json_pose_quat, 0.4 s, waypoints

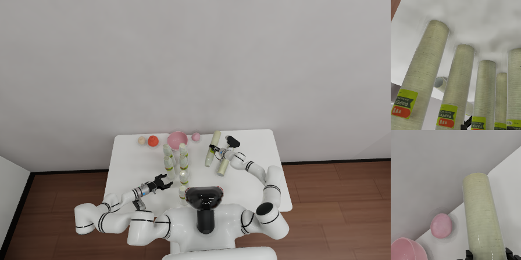R 527 -101 104, 60 31 -74, -31 -76 -58, 46. L 294 196 183, 48 -76 -43, 79 59 -17, 59. Camera -124 31 1406, 52 -1 -85, -5 -100 -2
{"right": {"position": [0.527, -0.101, 0.104], "rotation": [0.248, -0.899, 0.245, -0.266], "gripper": 0.046}, "left": {"position": [0.294, 0.196, 0.183], "rotation": [0.442, 0.338, 0.775, -0.299], "gripper": 0.059}}

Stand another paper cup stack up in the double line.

{"right": {"position": [0.505, -0.107, 0.095], "rotation": [0.365, -0.850, 0.293, -0.241], "gripper": 0.039}, "left": {"position": [0.299, 0.189, 0.254], "rotation": [0.412, 0.262, 0.808, -0.331], "gripper": 0.060}}
